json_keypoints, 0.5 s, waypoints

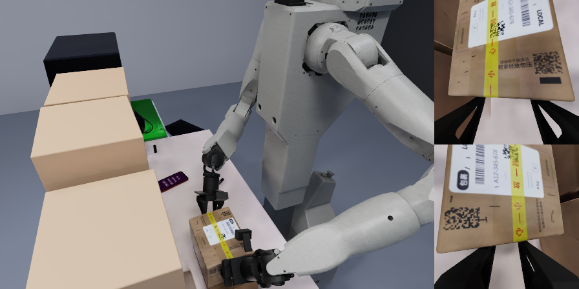R 448 212 132, 24 55 -80, 96 -3 27, 39. L 440 429 137, 20 -56 -81, -97 1 -25, 80. Camera 642 845 900, -27 -78 -56, -94 33 0
{"right": {"points": [419.1, 146.1, 228.4, 419.1, 212.8, 124.4, 476.2, 211.2, 140.2]}, "left": {"points": [415.6, 495.9, 233.2, 391.5, 429.6, 124.0, 488.6, 428.8, 149.1]}}

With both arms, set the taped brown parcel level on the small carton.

{"right": {"points": [413.6, 129.0, 223.2, 412.3, 196.7, 119.6, 470.4, 195.3, 135.5]}, "left": {"points": [413.3, 514.6, 226.0, 390.1, 447.1, 117.3, 486.9, 446.4, 143.3]}}
